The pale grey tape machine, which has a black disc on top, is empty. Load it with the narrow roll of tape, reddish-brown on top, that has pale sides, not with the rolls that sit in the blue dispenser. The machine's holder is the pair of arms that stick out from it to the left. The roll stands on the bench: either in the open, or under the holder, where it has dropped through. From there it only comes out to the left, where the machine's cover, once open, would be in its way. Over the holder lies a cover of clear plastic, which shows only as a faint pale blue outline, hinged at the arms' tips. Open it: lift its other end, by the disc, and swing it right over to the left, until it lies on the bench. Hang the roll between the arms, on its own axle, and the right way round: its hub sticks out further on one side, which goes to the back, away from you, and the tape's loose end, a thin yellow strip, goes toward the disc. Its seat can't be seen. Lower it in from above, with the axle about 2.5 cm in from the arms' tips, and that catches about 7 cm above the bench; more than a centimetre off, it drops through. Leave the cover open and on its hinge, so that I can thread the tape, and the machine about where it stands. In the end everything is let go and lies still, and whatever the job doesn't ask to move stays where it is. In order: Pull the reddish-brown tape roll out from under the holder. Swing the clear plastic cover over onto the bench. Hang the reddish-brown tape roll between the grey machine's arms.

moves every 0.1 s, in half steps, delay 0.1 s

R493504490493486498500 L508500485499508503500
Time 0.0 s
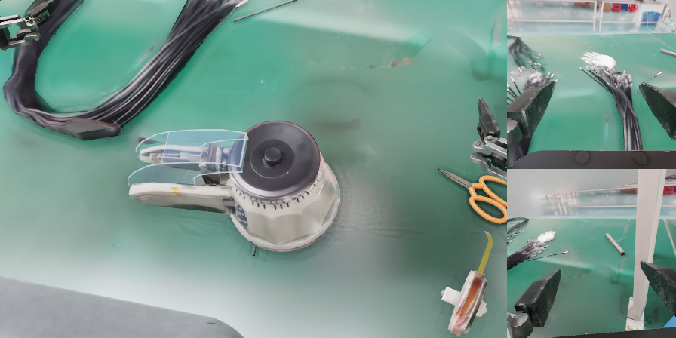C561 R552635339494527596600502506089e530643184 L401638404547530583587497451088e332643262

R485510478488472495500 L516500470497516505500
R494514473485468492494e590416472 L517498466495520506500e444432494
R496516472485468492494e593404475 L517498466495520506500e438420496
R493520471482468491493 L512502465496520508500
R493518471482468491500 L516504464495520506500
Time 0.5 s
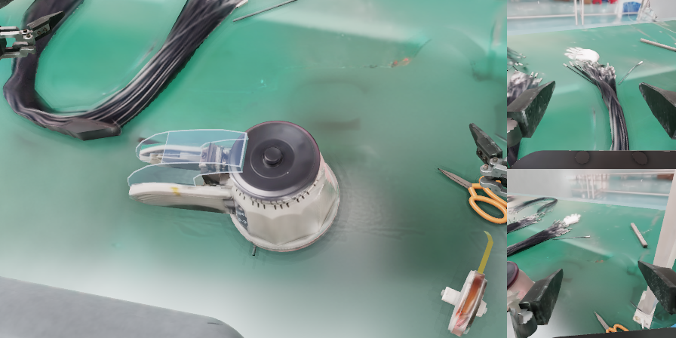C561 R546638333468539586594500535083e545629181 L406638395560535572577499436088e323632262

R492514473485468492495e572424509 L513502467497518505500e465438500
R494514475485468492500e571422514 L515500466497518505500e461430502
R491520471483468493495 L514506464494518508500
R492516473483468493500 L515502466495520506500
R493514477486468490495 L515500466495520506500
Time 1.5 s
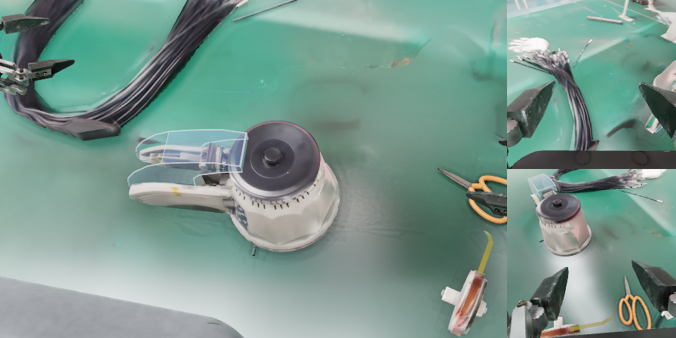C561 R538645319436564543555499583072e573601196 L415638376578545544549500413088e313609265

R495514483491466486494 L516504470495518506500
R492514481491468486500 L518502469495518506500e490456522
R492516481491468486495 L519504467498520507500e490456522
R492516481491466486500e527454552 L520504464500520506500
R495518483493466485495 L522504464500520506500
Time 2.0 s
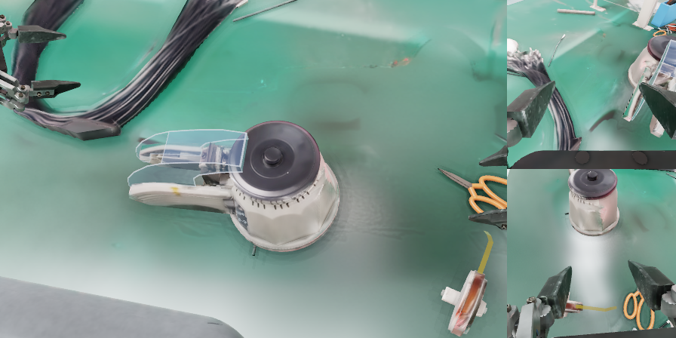C561 R536649314435574518527499596064e581592208 L420638368582550528533500406088e311601271

R497518482493466485500 L524506461498520507500
R497516484496466489495 L524506461498520507500
R498514486501464489500 L526504461500520506500
R500516485500466487495 L528504462500520506495
R500516487500466487500 L530504461500520506495
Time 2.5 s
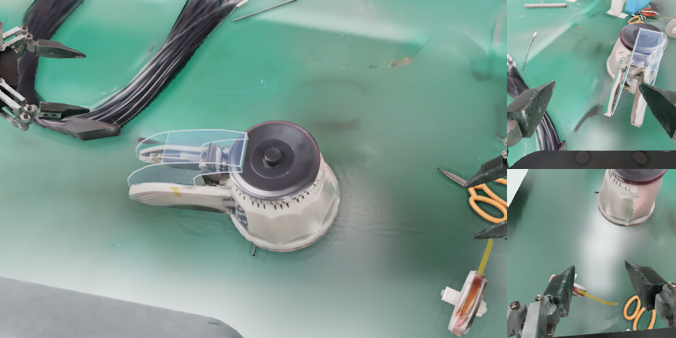C561 R536653309442582498495499600058e585584220 L427640358582556513516500401088e310592277

R500516485500464487495 L527504460500522506495
R500516485500464487500 L527504460497522505500
R503514489500464487495 L526506461497520505500
R503514489500464487500 L524510461498520507500
R503514489501466489495 L526508461498520507500
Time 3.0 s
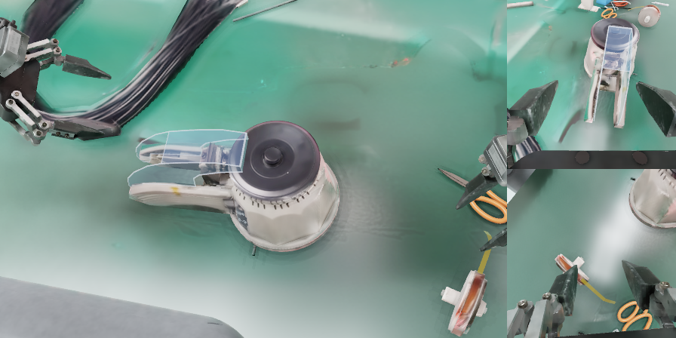C561 R536657306455587482463500593051e586576231 L434641349580560498497500400083e312578286

R501512491502468493500 L524506463498518507500
R502510493501478496500 L517504474499512504500
R504512492501476496500 L509502487
R503514491503466495500e493456538 L503500495
R504514492503464495500e491446545
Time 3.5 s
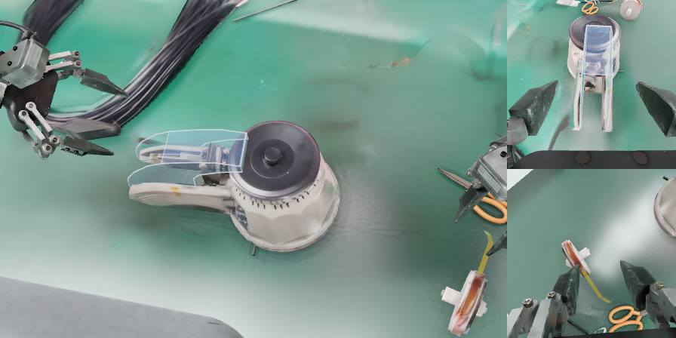C561 R537660304465590473439500579048e586569239 L437642344577563490488499401083e315570292

R508512493502464493500
R508514493503464495494
R504514492501464497494
R501508496501478497500e488464529
R501508497501478497500e485460528
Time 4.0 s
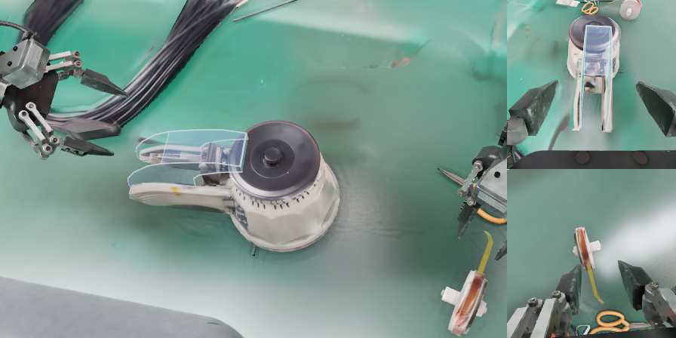C561 R538663303477592467419500558043e584561248 L437641344577563490488499401083e315570292

R509510495503470495500
R503508497501480497500
R497504497500494500500
hold
hold
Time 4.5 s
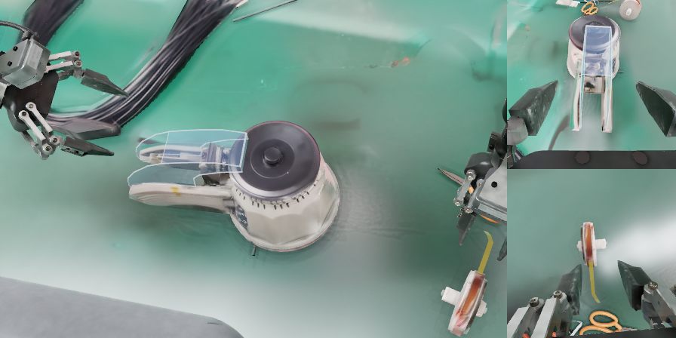C561 R540665303483592465412502547043e583557252 L437641344577563490488499401083e316569294

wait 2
R500514492 L528508496501502504494
R502530485 L556516491501502510494
R499524484 L545516484501504510500
R500524481e498492501 L543518485501504510500
R503532482e498492501 L557520487500502515500
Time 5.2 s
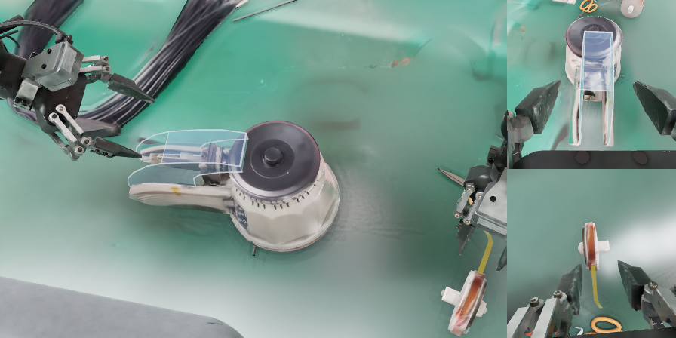C561 R539670301483593466412501547043e583559251 L447644343574567491488500401078e323560304

R505524482 L544514486502504512500
R499522484498502501494 L544516486501504510495
R499528484500502500494 L555520489502502512495
R500522485 L545514488501504510500
R496518489e498496507 L536516489500504508494
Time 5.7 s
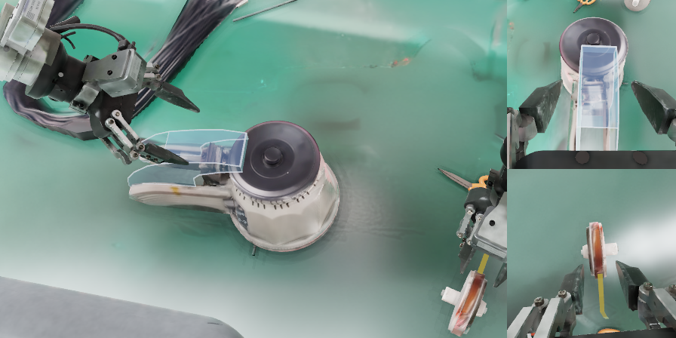C561 R540676297483593466412501547037e583560250 L460648339566574489485499401074e336550317

R498516492e497494511 L536520495502502508495
R499514490 L534518496502502506500
R498510494 L522512497
R498510494498500501495 L515514500501500502493
R498510494498500501495 L513516500501500502493
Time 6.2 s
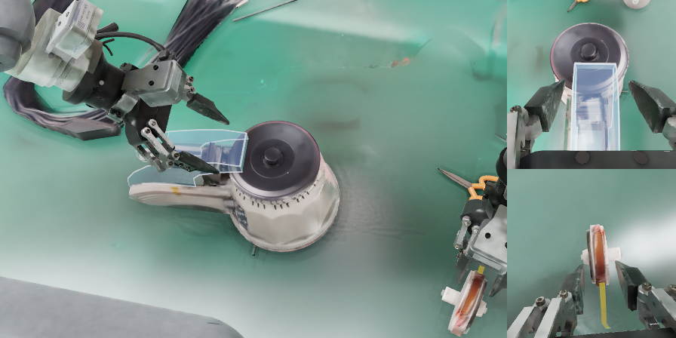C561 R539679295483592466412501548036e583560251 L467651338563577490484500401068e345548325

R501510496 L511514501499500503494
R499508498 L511512503
R499508498 L509512503
R499508498 L509512501
R499504498 L505506503
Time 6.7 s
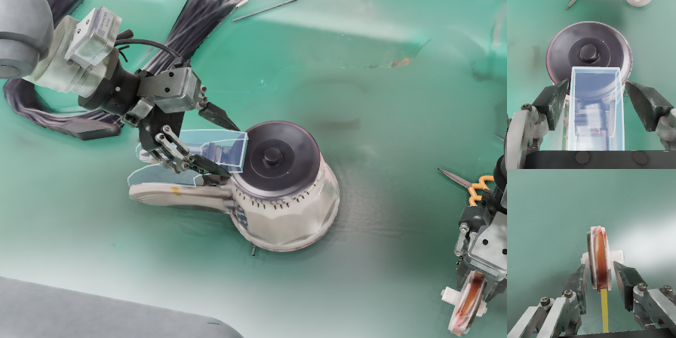C561 R539681294483592465412501548033e584561252 L470655337562577489484499401062e348548328

R499504498 L503504503
R499506498 L505506503
R499504498500500500468 L503504503502500499460
R499502498500500500468 L501502504500500500460
R500500500500500500478 L499500503500500500460
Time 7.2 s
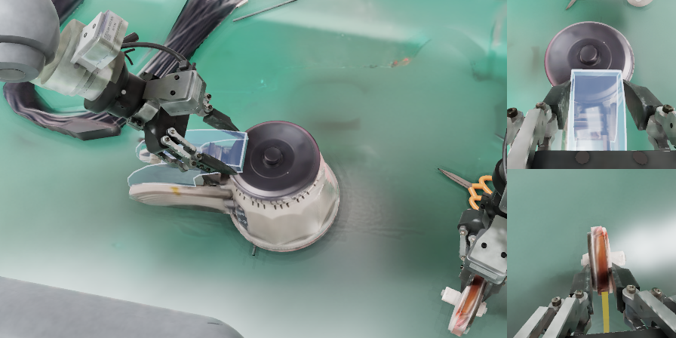C561 R539682294483592465412501547020e584561252 L471655338563577489484499401048e349548329

R498500501500500500481 L500502500500500500460
R498500501500500500481 L500502500500500500460
R498500501500500500481 L500502500500500500460
hold
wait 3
R492474500504504499490 L482476503
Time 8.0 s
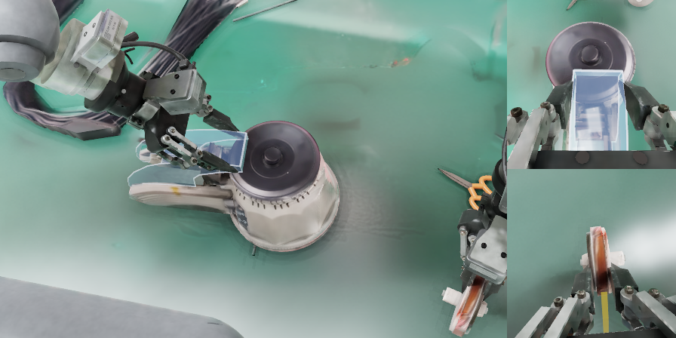C561 R539682294483592465412502547020e584561251 L471655338563577489484499401048e347548327

R486448502505508496490 L466450506499500498490
R475450506506512498490 L454442508501500496490
R466464506504514499490 L450444509
R465474500502514499490e496480493 L452448508499500496490
R457482503501518497490 L449454510
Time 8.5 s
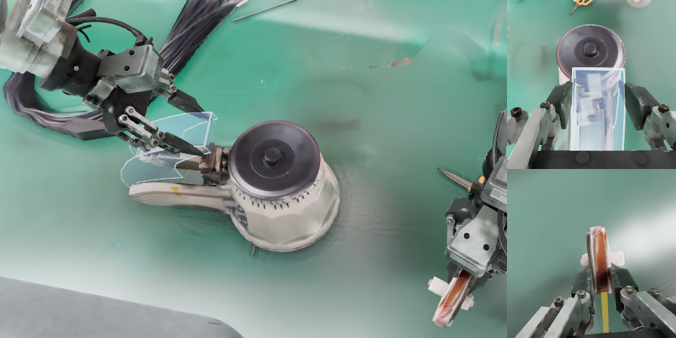C561 R532673295480593470418501558020e584559246 L460643340565575489484499401048e335549316

R448488501501522497490 L444456509501498496490
R443492499500522500490 L442456509500498494490
R442492501500522500490 L440464510498500494490
R442492503502522499490 L435470514498500494490
R441492499502520499490 L433474512
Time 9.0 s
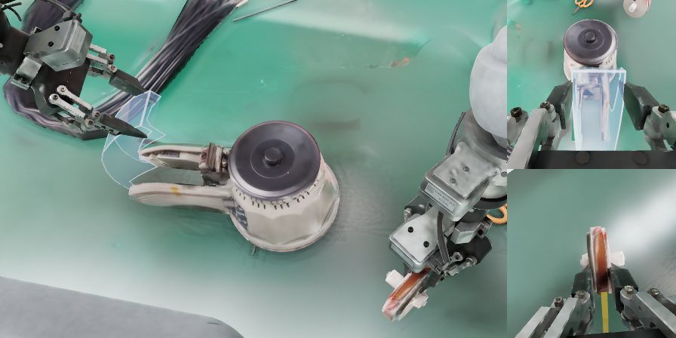C561 R517671296475594476434501575020e582555248 L444635342568573488483499401048e322557301

R441494497500522500490e491484519 L433480512501498496490
R441494499499522498490 L433486512500498494490
R443494499499520498490 L433490514498500494490
R441494499500520500490 L433496514498500494490
R442496501500522500490 L433504514498498494490
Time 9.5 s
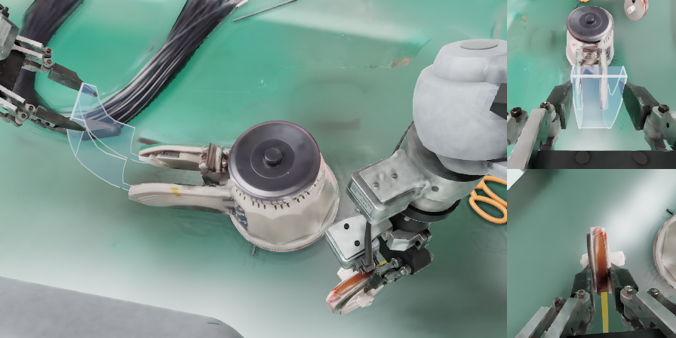C561 R502669297471594483452501588020e580552254 L425634345570571488483499401048e313573288

R442498501500522500490 L433506514498498494490
R440500502500520500490 L436514516500498494490
R436500503500520500490 L438520515500498494490
R434502504500520500490 L438524515498498494490
R432504504498520501490 L440528516498498494490
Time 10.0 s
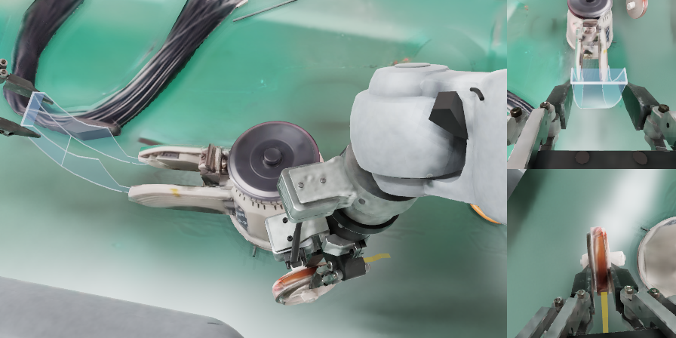C561 R486669299468594490473501596020e577550264 L409640348573567487483499401048e311591279

R433506506498522501490 L442538516
R433506508500522500490 L442542516499498496490
R433506506500520500490 L448548514498498494490
R431506507498518501490e453488577 L450556513
R431506507499520503490e445482580 L452560513497498497490e496478501
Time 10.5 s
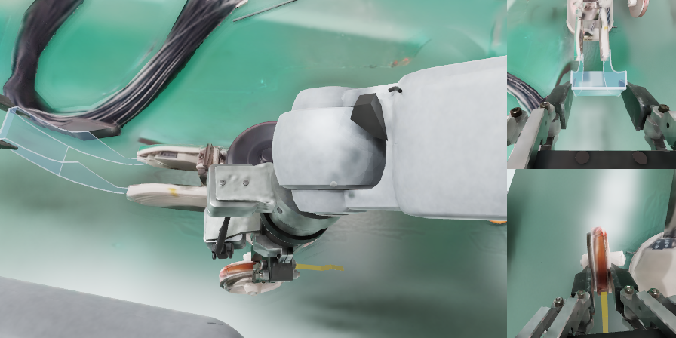C561 R468670302465594497496502600020e570552280 L396651350576564487483500401048e311596276

R436508511502520499490 L461564508e497462509
R435508507500520500490 L463572507497498499490
R428506505498520501490e433496575 L468572504
R457504503500510500490e439470548 L479546500
R473510508502504499490 L487546498497498499490
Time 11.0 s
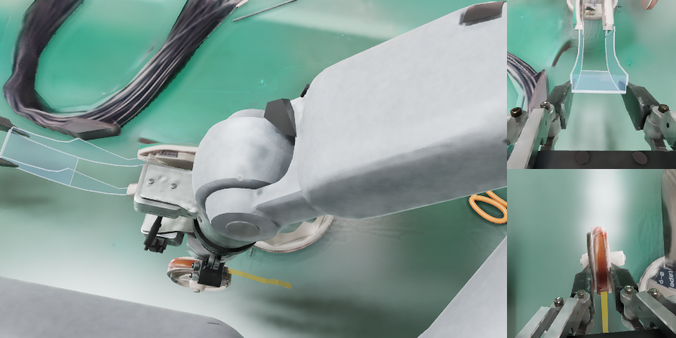C561 R453672304465594503514502599020e557550297 L389666352577562487484499401048e311586282

R473518508500512500490 L490560501
R464522507500514500490e434486545 L487578498495500497490e531418593
R475514501500506500490e436462530 L489552491
R497516505 L495548491
R504518505 L502542499500500500490
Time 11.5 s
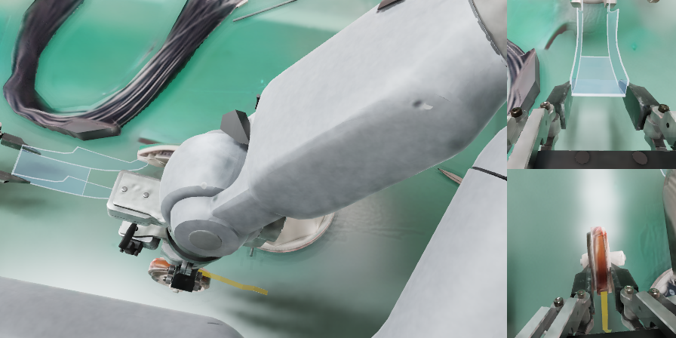C561 R448675306465594506521501598020e545546305 L387679352579559486483499401048e315575295

R501518504500502500490e472488511 L503542497
R501516502e469484509 L503532497499498498490
R505514503 L503526497e504518511
R503510503 L502520499e499522504
R499508503 L503516501
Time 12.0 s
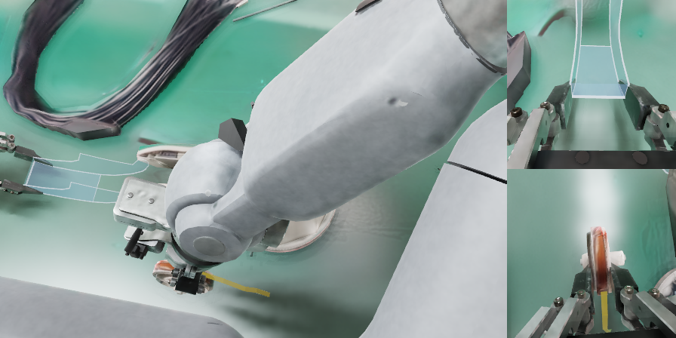C561 R448679306465594506522502598020e541545307 L388687352580559487484499401048e318575302

R499506503 L503512501
R501510502 L501506502
R501514502 Le495516491
R501516502500502500490 Le491520486
R501512502
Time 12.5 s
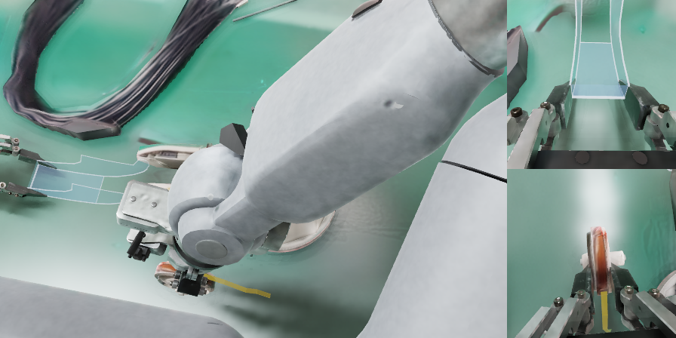C561 R448681306465594507522501597020e541547308 L389689352580559487484499401048e318577302

R501506502
hold
hold
hold
hold
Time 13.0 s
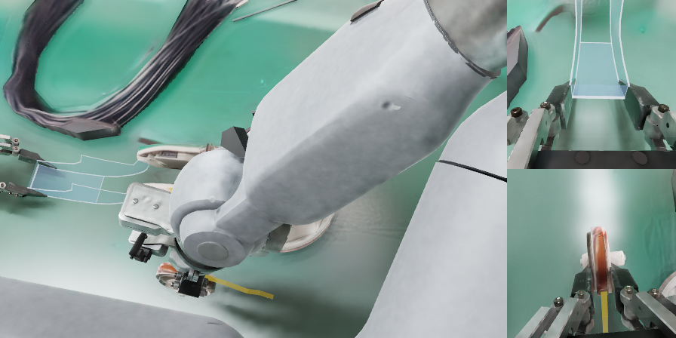C561 R448682306465594507523501597020e540547309 L388689352580559486484499401048e317578301

hold
hold
R500500500500500500518 L500500500499500498522
R500500500500500500518 L500500500499500498522
R500500500500500500515 L500500500500500500519
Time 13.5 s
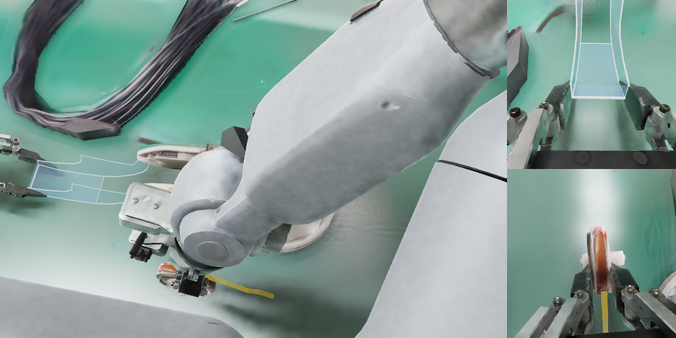C561 R448682306465594507523501597031e540547309 L388688352580558487484499401062e317578301

R500500500500500500506 L501500497500502500507
hold
hold
hold
hold
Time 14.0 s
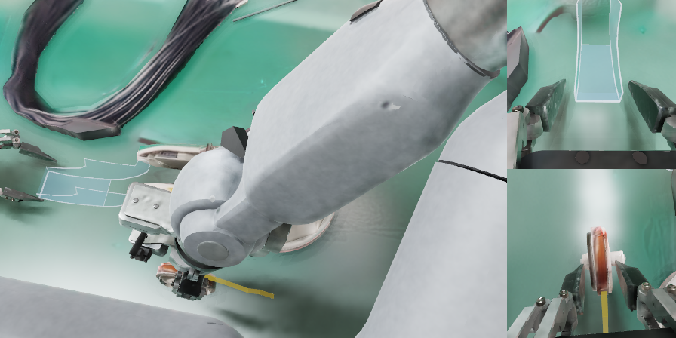C561 R448682306465594507523501597037e542545306 L389688352580558486484499401068e316580297

R510470497 L492468500499500504500
R522442495 L486436502501500510500
R530428495 L504418501506500513500
R536430495e531424417 L521414494507502517500
R549444495504502505500e544436407 L546428480509504516493
R563458499504504507500 L560446471512504517493
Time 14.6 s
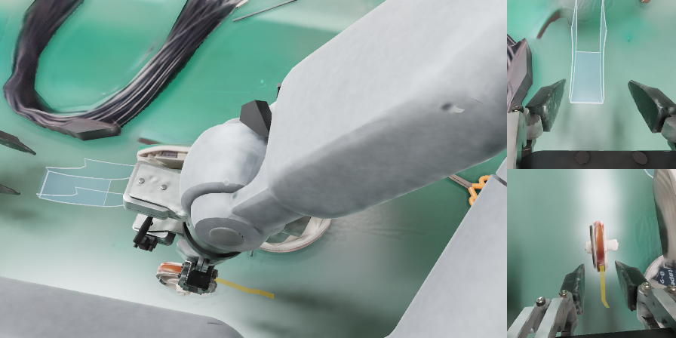C561 R456667305464593507522501598037e551535291 L388673349569571487484498401067e311586281

R563466495501506510500 L560460458508504519495
R564470497504506511500 L560460458506504519493
R565474494504506511500e567502377 L558462457506504519494
R565476493501506510500e555506374 L558466457506506519495
R568476496501506510505 L557470455506506519492
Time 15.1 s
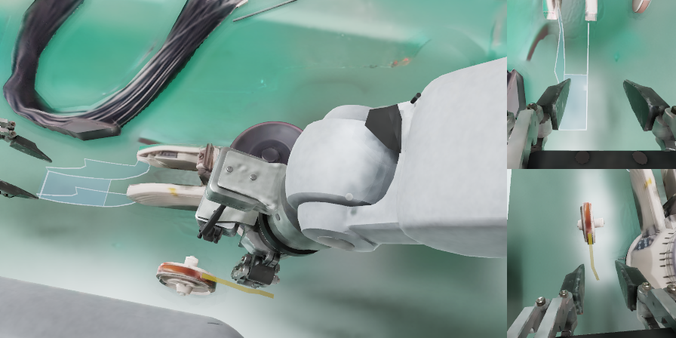C561 R472661303456589510524501597037e567534262 L401665339555583489484498401057e310591274

R566474498504506511500 L557472455506506521493
R563474501504506511500 L557476455506504521500
R563472501504506511500 L558482457506506521495
R566472505504508511500 L559486454506506521500
R564472505504508511500 L557490455506506521500
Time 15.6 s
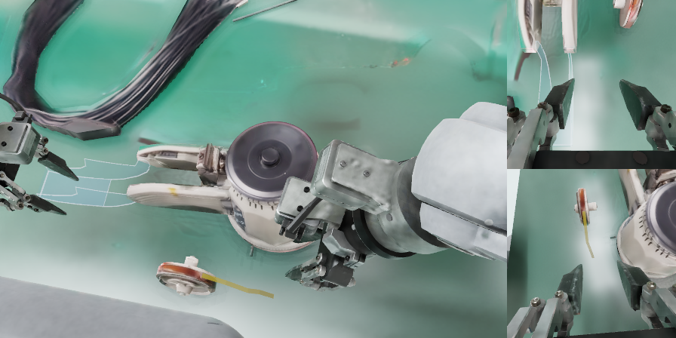C561 R488654301448584512526502597041e574539232 L415660329537593493483499401048e315576287

R568474504505506511500 L557496453506506521500
R573476500505506509500e471478434 L551504455505504524500e615286609
R573478500502506508500 L536510462506504527500
R545486503501504504500 L546510461505506524495
R518498505 L552510459506506521495e668388576
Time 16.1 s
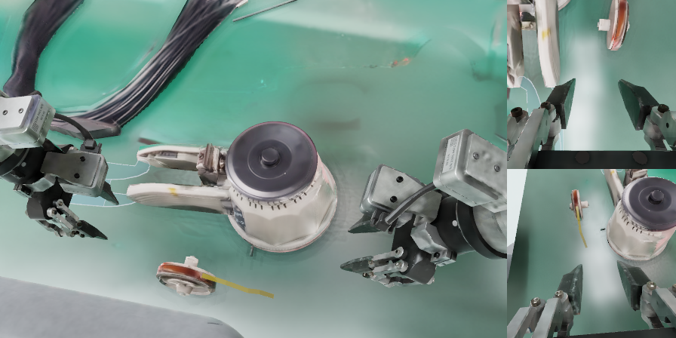C561 R503649301442580517529501596041e570536217 L430660318519598496481499402047e339540311

L548508464506506519500e661412555
L528504477504506513500
L527504485503504510500
L529504485503502510500e601454500
L529502485502502508500e609444485
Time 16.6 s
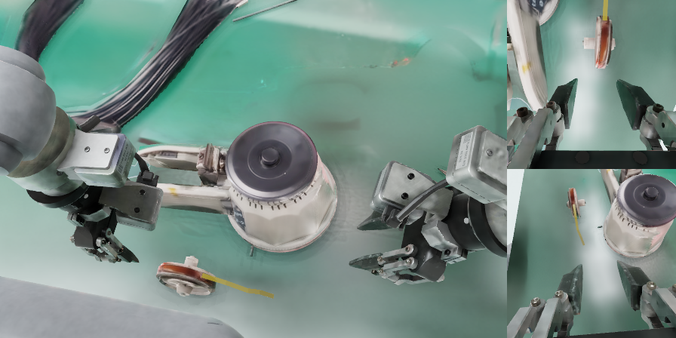C561 R503649302442579517529501596041e569536216 L440662310507600497479498402044e370524321

L520500496504502507500
L518500499504502505500
L516500497504502505500e569466472
L513502494e572460463
L509500501504500505500
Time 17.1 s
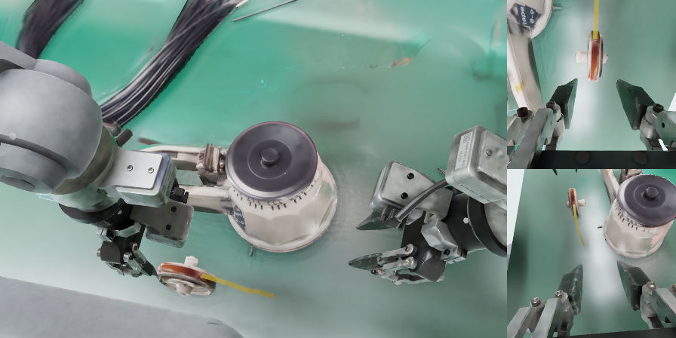C561 R503649302442579517529501596041e570536216 L444662308502600499478499403044e389515318

L510500499
L512500498503500503500
L506500498e526490488
Le515492489
L501498504
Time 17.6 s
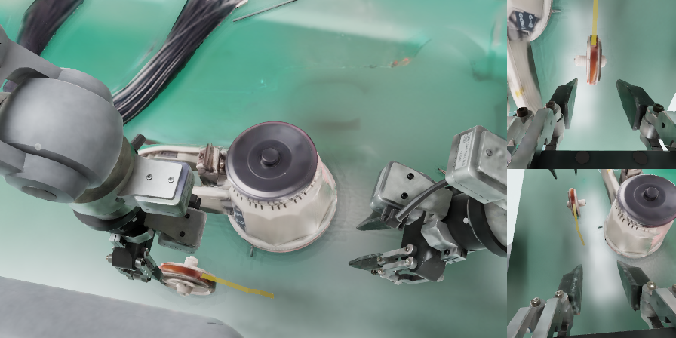C561 R503649301442579517529501596041e570536216 L446662307499600500478500402044e397513316

hold
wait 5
L500528500500500500495
L502550499500500500495
L498542494
L499534496e511536543
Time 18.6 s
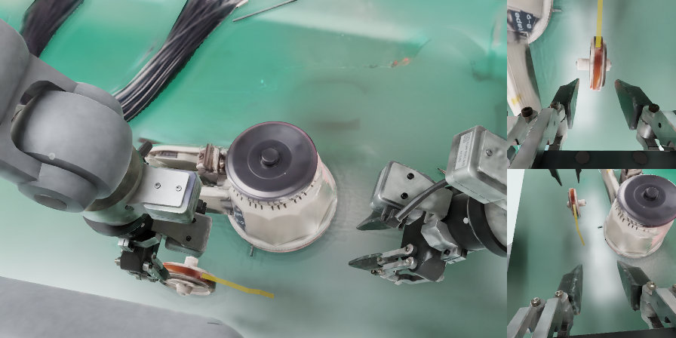C561 R503649301442579517529501596041e570536216 L446669308499600501478501402039e402517320

L502534499e504542547
L500532494
L499520498
L499518498500502500493
L502518499500502500493e496528528
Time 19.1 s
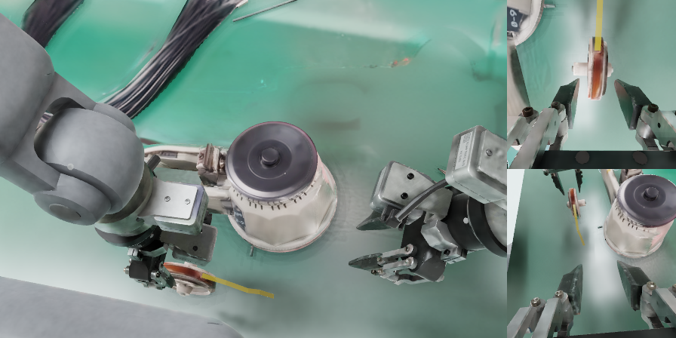C561 R503649301442579517529501596041e570536216 L446675308499600501478501402037e404523326

L499518498498500501495e491532532
L503516497
L502516499
L502512499
L501508497e495518516
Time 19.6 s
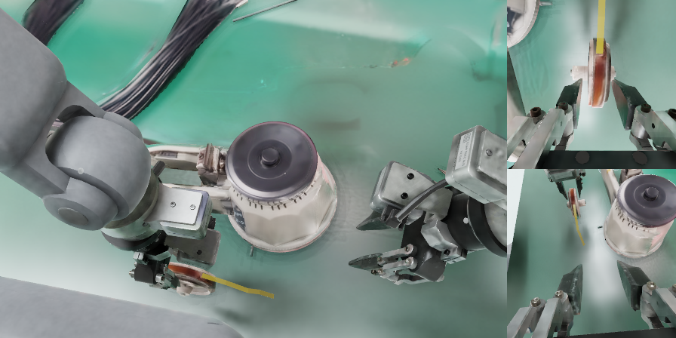C561 R503649301442579517529501596041e570536216 L446679307499600500478500402033e404527331

L502508499e491520518
L503506497499502498467
L502502499500502500467
L501500497500500500479
L501500497500500500481
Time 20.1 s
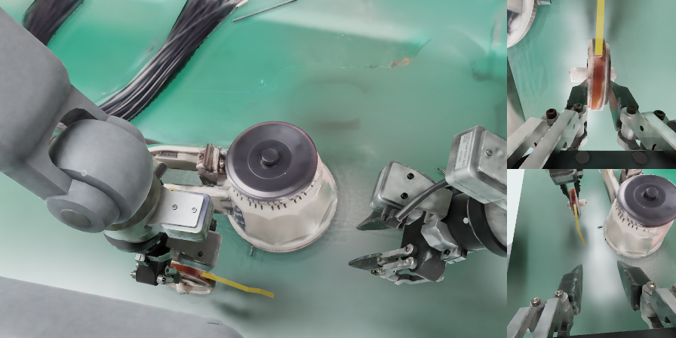C561 R503649301442579517529501596041e570536216 L446680308499600500478500402020e403529332

L501500497500500500481
L501500497500500500481
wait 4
L496470501497500490490
L490438503496500480490
L481430512496498472490
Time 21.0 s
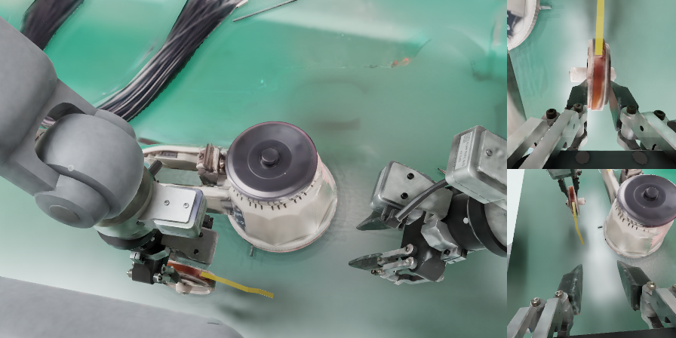C561 R503649301442579517529501596041e570536216 L446674308506600499478500402020e392527328

L473438515493498471490e351458425
L465446523492496467490e345476412
L462452533493496464490
L461458531491494465490
L464458534491492465490
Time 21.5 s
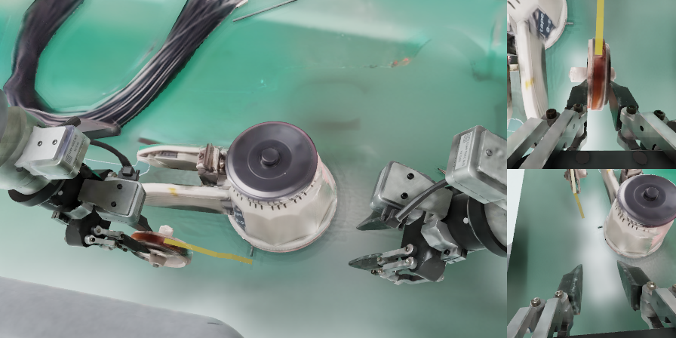C561 R503649301442579517529501596041e570536216 L439660313536593491477500403020e352526310

L468464545493492463490
L471468555493492463490
L473478567494492466490
L476486579496494468490e442572476
L480494563497494478490e459558490
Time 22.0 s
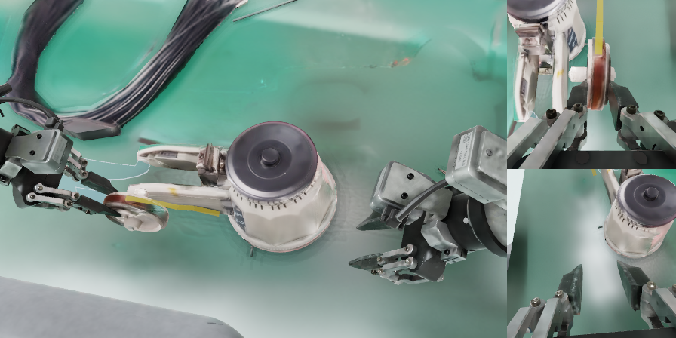C561 R503649301442579517529501596041e570536216 L433653325565575486480499402020e327541295

L485500565496494480490
L488500569494498475490
L484504570497496476490
L487518559496494480490
L493526546497496482490
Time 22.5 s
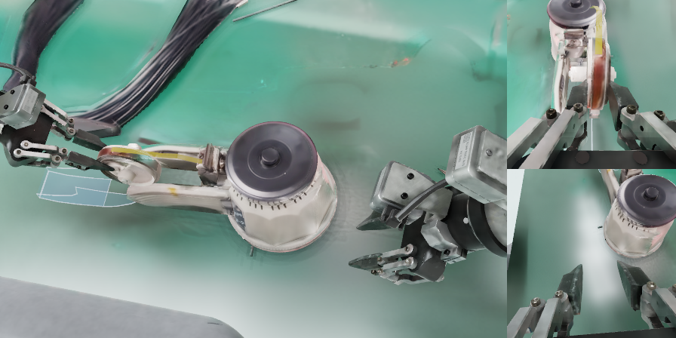C561 R503649301442579517529501596041e570536216 L431653340579560486483499402020e321554297

L492528540498498486490
L494526523498498492490
L497528509
L498522501499500498490
L498518501e500514508
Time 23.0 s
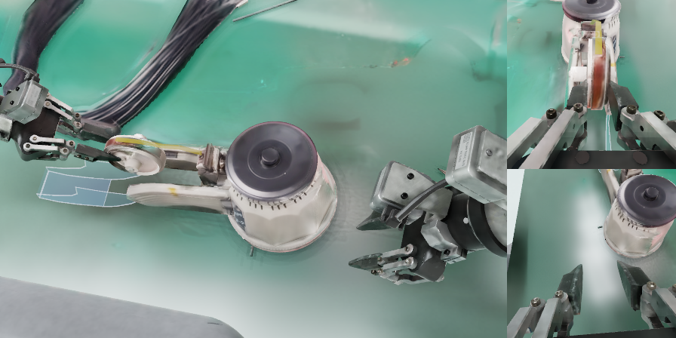C561 R503649301442579517529501596041e570536216 L430660344583554486484499401020e322560304

L499518503
L501514504499500498490
L499514503
L499516503
L499510503501500497490
